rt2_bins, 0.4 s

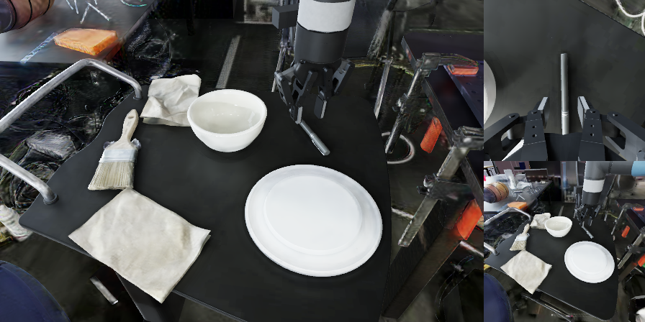R 402 -35 47, 1 0 -100, -89 -45 -1, 36. Camera 457 457 393, 10 -71 -70, -99 -12 -1

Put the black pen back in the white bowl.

0 128 128 119 128 128 128 147
